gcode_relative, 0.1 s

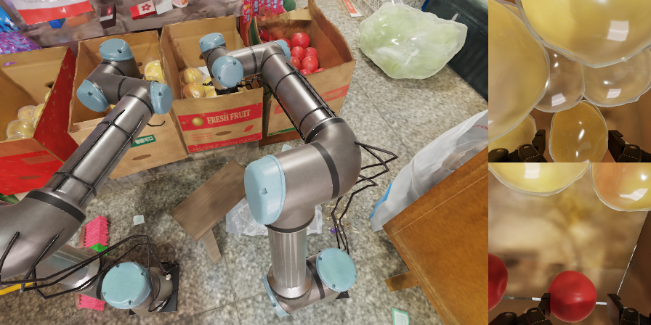R 516 -46 56, -22 -21 -95, 31 -94 13, 66. L 510 269 80, -2 2 -100, 2 -100 -2, 73. Camera -107 -39 795, 52 -2 -85, -7 -100 -2

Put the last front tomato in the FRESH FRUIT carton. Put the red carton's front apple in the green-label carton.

T1 G91 G1 X0.7 Y1.2 Z5.2 A0.0 B0.0 C0.0 S66.2
T2 G91 G1 X0.0 Y0.6 Z5.8 A0.0 B0.0 C0.0 S73.1
